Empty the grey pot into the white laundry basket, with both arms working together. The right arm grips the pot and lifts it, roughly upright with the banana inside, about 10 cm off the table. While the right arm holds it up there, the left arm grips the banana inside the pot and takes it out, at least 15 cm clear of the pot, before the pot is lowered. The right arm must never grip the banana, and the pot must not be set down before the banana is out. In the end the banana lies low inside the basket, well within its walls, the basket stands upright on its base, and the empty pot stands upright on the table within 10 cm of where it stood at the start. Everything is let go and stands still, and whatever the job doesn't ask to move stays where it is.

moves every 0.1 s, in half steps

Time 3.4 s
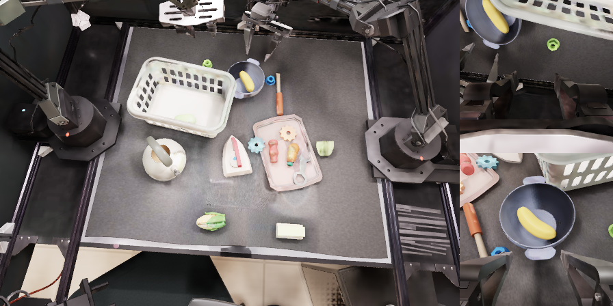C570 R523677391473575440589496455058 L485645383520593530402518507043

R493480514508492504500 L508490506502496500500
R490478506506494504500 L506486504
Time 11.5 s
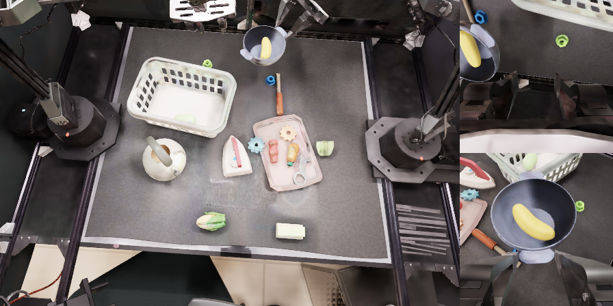C570 R539657396444573461557500418043 L493643384519593531402518506043

L574506498498500506500
L578506498
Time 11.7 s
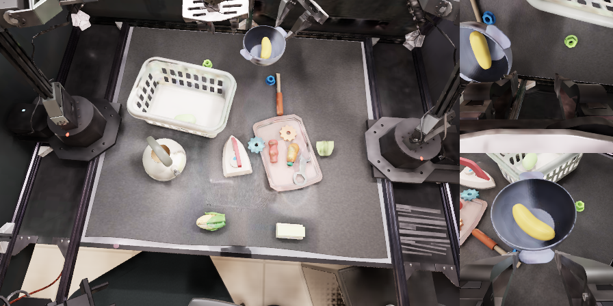C570 R539657396444573461557500418043 L500643384517594530402516506043

L582504500
L584502502
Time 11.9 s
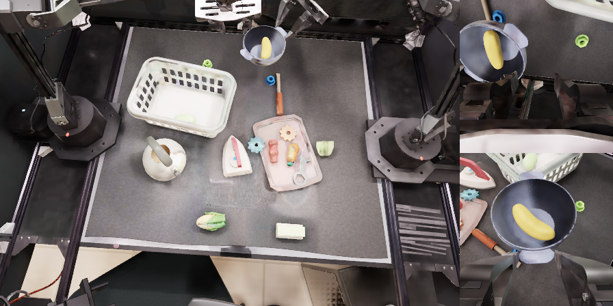C570 R539657396444573461557500418043 L505643385517594530401516506043

L558502497500500502500
L558506499500498500500
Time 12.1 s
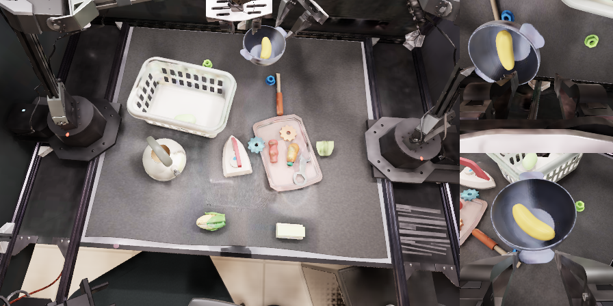C570 R539657396444573461557500418043 L512643385517594530401516506043

L568508501
L576510502500498498500
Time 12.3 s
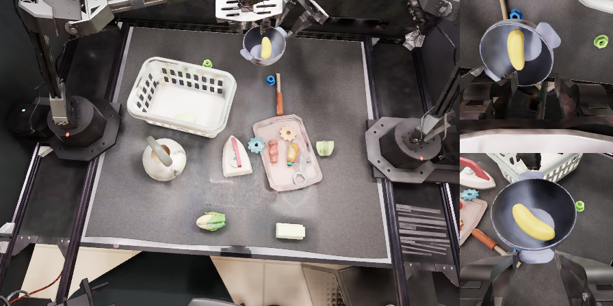C570 R539657396444573461557500418043 L518644385517594530401516505043

L572528502502498496500
L564542505
